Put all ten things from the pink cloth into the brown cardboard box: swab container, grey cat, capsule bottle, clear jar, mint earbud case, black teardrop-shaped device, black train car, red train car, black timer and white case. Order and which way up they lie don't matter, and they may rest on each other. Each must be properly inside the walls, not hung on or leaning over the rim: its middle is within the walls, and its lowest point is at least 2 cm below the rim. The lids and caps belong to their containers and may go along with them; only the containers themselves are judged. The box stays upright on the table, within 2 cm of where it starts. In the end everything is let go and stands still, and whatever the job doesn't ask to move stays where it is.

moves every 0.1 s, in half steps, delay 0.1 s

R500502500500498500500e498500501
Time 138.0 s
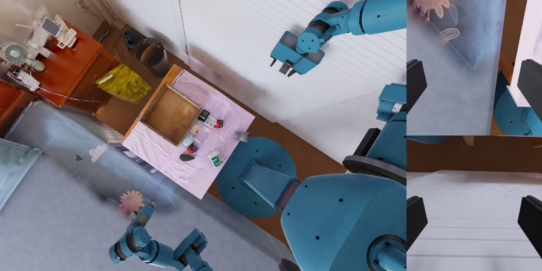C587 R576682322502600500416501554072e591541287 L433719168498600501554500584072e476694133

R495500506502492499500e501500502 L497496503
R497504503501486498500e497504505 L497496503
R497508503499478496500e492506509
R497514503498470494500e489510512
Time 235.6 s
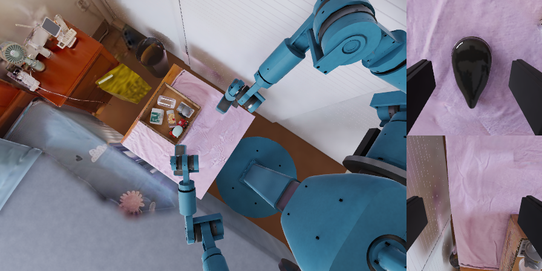C587 R526726300500600509444507417072e563587311 L471754229500600499505501600058e488692159

L504526499e482496489
L499524496
L502522499
L500520500
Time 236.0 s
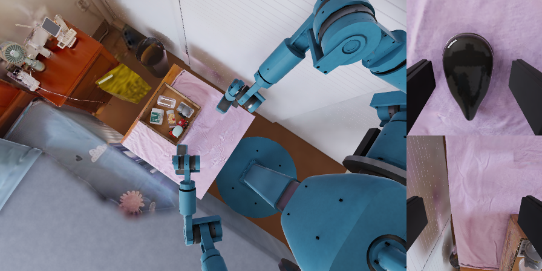C587 R526726300500600509444507417072e563587311 L472760230500600500506500600058e487692157

L500512500500500500470
L499504498500500500470
L500500500500500500482
L502500499500500500490
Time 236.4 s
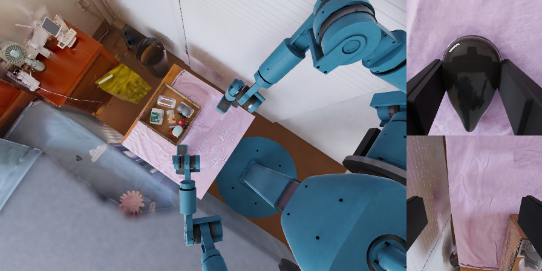C587 R526726300500600509444507417072e563587311 L472762230500600500505500600040e488693157

L502500499500500500490
L500500500500500500490
L500474500
L500448500
L496428507502502501490
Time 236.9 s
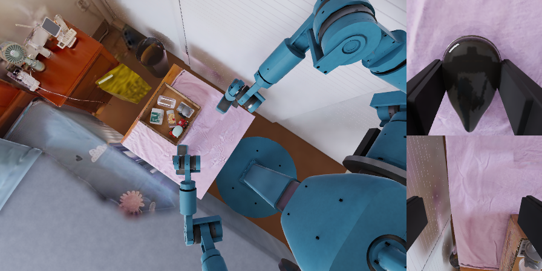C587 R526726300500600509444507417072e563587311 L473758230500600499506501600039e487692157

L493414512e470472511
L475422537511510507490e467464514
L459436558517518514490
L455442566518518518490
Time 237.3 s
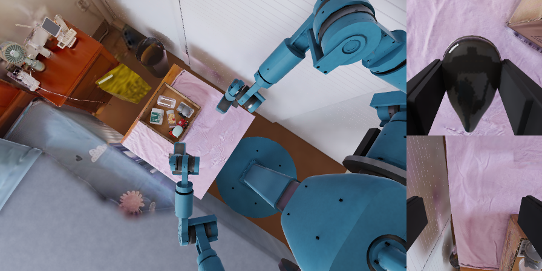C587 R526726300500600509444507417072e563587311 L468741237495600507513494599039e481686160

L456444568516518518490
L461452558513518517490
L464456553513514515490
L481476529507508508490
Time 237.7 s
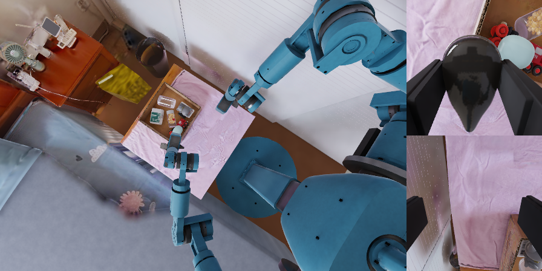C587 R526726300500600509444507417072e563587311 L460732248485597518526486596039e478680163

L495494506
hold
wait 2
L496502507e501500502
L484508524506502505490e506500505
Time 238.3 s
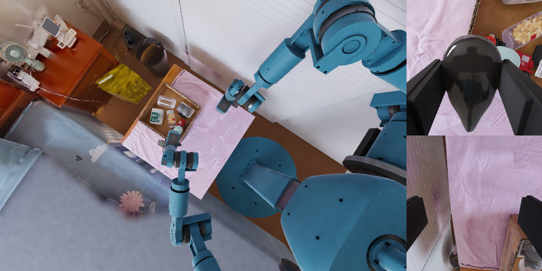C587 R526726300500600509444507417072e563587311 L458730251483597520528486595039e477678165

L471514544511504509490e509502508
L461522560513508515490e513500515
L454524568514512519490e516498518
L449528567513514521490e518498520
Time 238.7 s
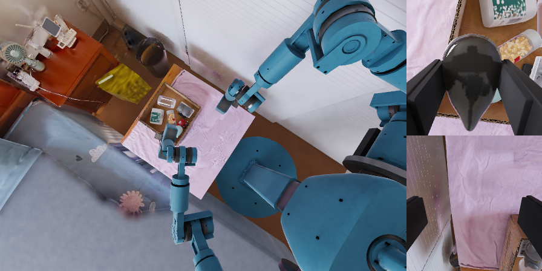C587 R526726300500600509444507417072e563587311 L449734264474592531537480591039e479678167

L454526570513516523490e521498521
L458526563511518524490e520498519
L466522554507520523490e518498518
L476518545506518519490e515496516
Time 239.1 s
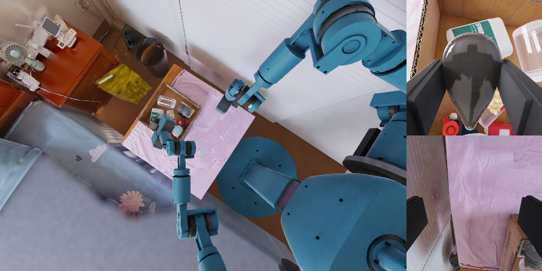C587 R526726300500600509444507417072e563587311 L440739278464583543553481583039e483678171

L487512533505514515490e512498511
L494508516501510510490e508500506
L498504507e503500503
hold
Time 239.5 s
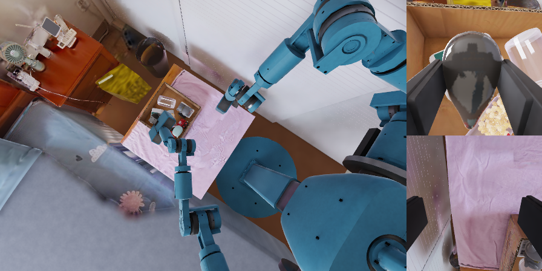C587 R526726300500600509444507417072e563587311 L438741283461579547561484578039e485677173

hold
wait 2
L500508500501498498490
L499516498
L499518498
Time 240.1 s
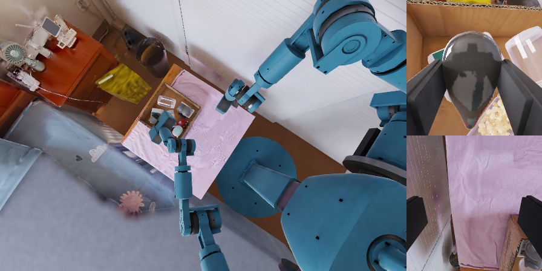C587 R526726300500600509444507417072e563587311 L438742283461579547560483578039e486678173

L500516500
L502510499500500500514
L502502499500500500512
L500502500500500500505
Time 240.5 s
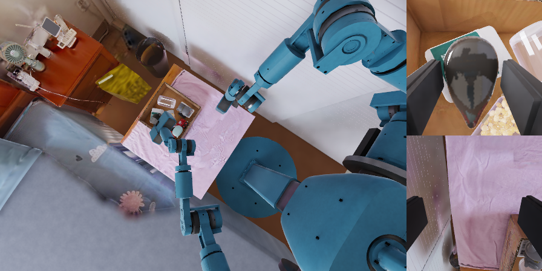C587 R526726300500600509444507417072e563587311 L438745283461579547560483578048e486678174

hold
hold
hold
L509476483
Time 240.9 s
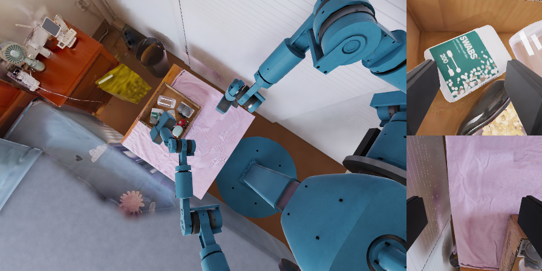C587 R526726300500600509444507417072e563587311 L438745283461579547560483578051e485679172

L517454468
L505446446
L487444422
L481446416500500500520
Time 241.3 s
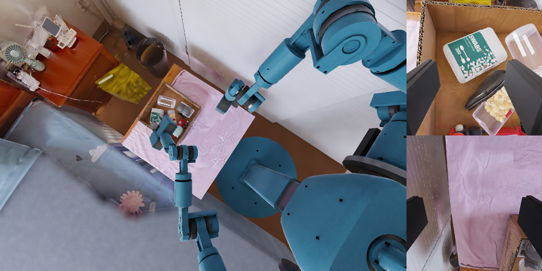C587 R526726300500600509444507417072e563587311 L440734274461579548560482578051e482684164

L479444415500500500520
L479446415500500500510
L479444416
L481450424
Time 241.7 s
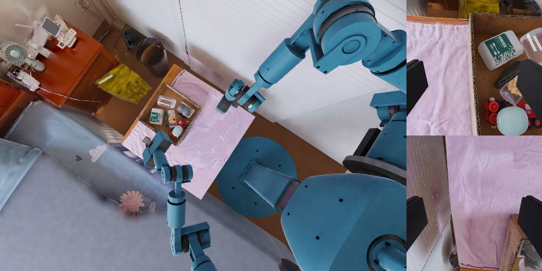C587 R526726300500600509444507417072e563587311 L435721253462579548560482578071e474687148

L484456432
L492476465e495506476
L496494493e505506496
hold
